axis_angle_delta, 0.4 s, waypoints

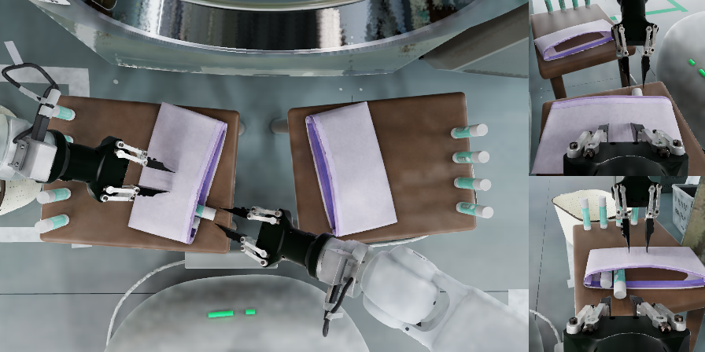R 361 23 267, 24 80 -55, 96 -29 0, 26. L 424 113 287, -20 -68 -71, -96 29 0, 30. Camera 452 -2 956, -3 -6 -100, 0 -100 6

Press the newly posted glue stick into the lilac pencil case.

right position: 0.2 1.1 0.0; rotation: 0.04 0.05 1.00 0.4; gripper: 0.5
left position: 0.0 0.0 0.0; rotation: -0.99 0.13 -0.02 0.1; gripper: 3.0
